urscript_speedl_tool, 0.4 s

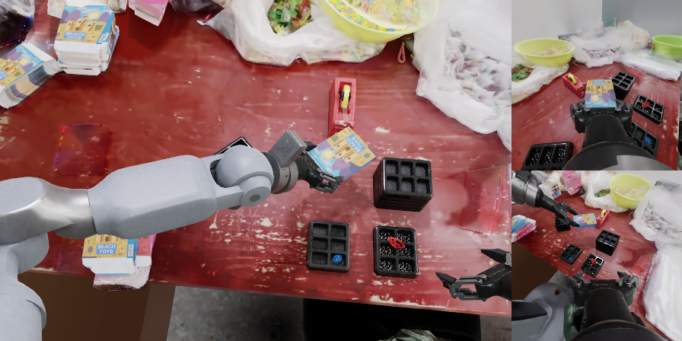R 381 845 226, -24 82 52, 91 1 42, 101. L 164 885 457, 63 65 43, 57 0 -82, 89. Camera 1010, 0 90 44, 100 0 0

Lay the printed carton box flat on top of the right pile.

speedl(in_tool([0.000, 0.000, 0.000, 0.00, 0.00, 0.00]), a=5) # right
rq_move(0) # right
speedl(in_tool([0.063, 0.086, 0.053, -0.07, 0.00, 0.04]), a=5) # left
rq_move(46) # left
